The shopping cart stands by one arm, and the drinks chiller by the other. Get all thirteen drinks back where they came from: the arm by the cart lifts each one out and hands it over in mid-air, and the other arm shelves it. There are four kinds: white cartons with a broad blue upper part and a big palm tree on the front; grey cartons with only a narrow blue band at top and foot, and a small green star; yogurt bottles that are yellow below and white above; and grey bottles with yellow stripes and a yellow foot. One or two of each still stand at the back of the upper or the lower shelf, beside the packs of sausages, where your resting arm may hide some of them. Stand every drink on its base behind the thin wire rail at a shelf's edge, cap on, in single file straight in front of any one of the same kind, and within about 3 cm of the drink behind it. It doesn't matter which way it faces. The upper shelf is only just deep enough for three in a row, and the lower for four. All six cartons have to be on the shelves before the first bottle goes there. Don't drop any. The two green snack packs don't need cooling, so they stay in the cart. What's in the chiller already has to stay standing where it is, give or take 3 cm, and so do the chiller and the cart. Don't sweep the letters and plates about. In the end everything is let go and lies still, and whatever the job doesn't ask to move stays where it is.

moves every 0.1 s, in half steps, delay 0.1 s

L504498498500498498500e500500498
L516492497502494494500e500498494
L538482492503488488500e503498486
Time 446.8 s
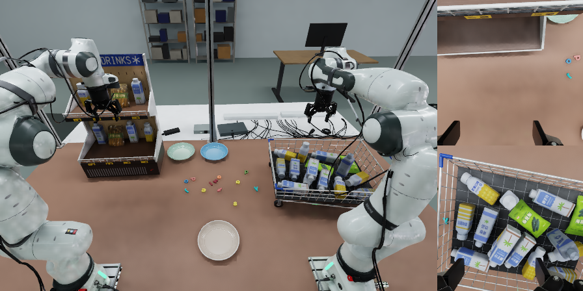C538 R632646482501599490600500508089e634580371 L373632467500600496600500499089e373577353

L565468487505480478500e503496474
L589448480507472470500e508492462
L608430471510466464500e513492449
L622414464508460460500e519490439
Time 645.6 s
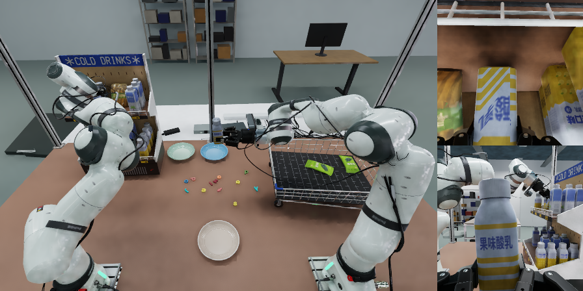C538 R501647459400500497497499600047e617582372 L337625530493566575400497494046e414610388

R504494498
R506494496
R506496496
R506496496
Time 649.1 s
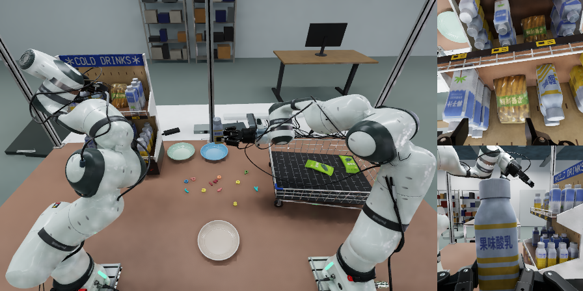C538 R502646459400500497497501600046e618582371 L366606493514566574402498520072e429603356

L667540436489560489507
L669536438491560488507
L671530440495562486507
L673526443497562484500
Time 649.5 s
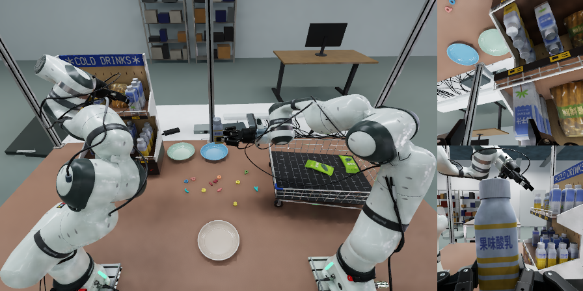C538 R502646458400500497497500600046e618582371 L394613485535569563412501548079e431602345

L675526445499562482500
L675526445501562480500
L677528447503562478500
L675528447503560476500
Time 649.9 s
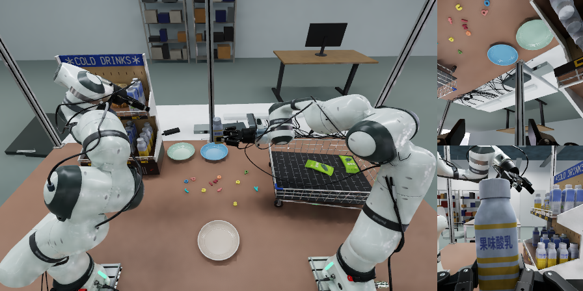C538 R502646458400500497497500600046e618582371 L422618477557566550432504573079e431600337

L675526447505560476500
L675522445505560474500
L675520445507560472500
L675516445507560472500
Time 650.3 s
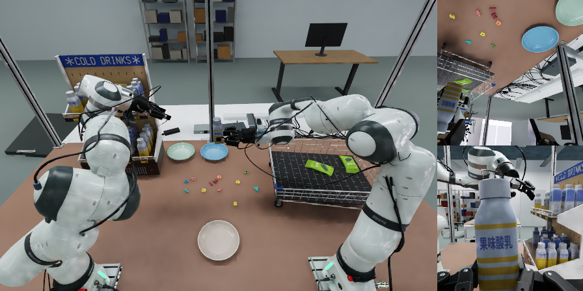C538 R502646458400500497497500600046e618582371 L450625470574558533456505590079e429599332

L673514445509558470500
L673506447510556468500
L658498456507548470500
L644490463507542474500
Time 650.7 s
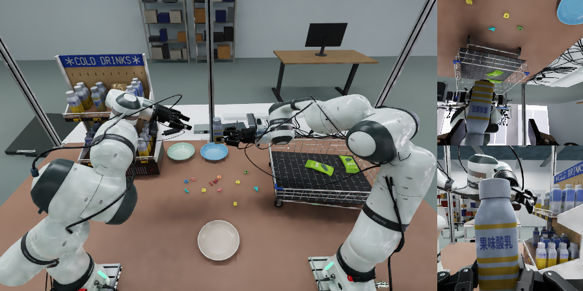C538 R502646458400500497497500600046e618582371 L477633463587547515482502598079e428598333

L603480479503528480500
L572474494501518486500
L538466504500510490500
L522464507500508492500
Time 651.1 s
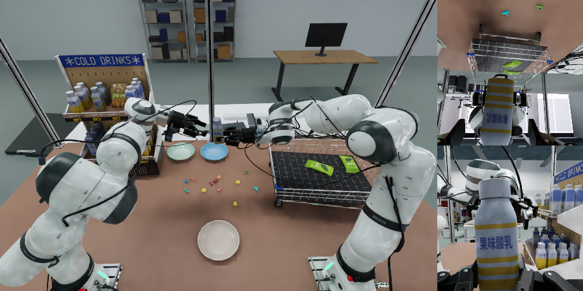C538 R502646458400500497497500600046e618582371 L493637458591541505495500600079e428597335

L512462507498506494500
L510462506498506494500
L508462504498506494500
L508464502498506494500
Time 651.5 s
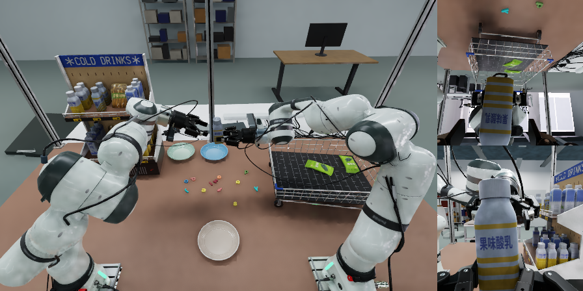C538 R502646458400500497497500600046e618582371 L494636458591540505495499600079e428598336

L508466502498506494500
L508466502498506494500
L506470502498504494500
L504478500496504496500
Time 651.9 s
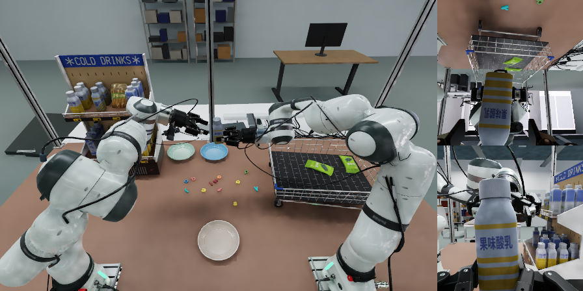C538 R502646458400500497497500600046e618582371 L495634459592539504496499600079e427597337

L500490498
L500500494
L498506494
L498510494
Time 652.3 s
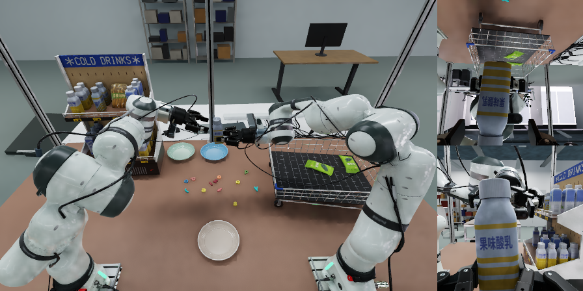C538 R502646458400500497497500600046e618582371 L495631460593536503497500600079e425595339

L498510494
L496508496
L496506498
L498504500
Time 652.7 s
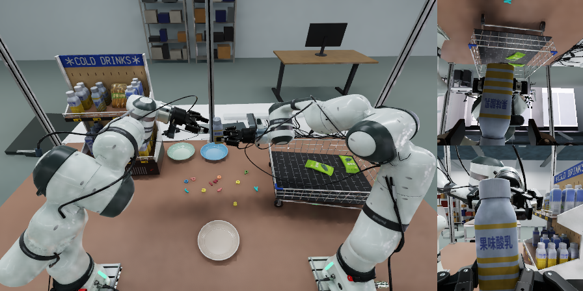C538 R502646458400500497497500600046e618582371 L495632459593537502498501600079e425595339

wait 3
L510504499504500500500
L520508499506500498500
L552518497512500493500
L584528496519500489500
L586528500519498489500
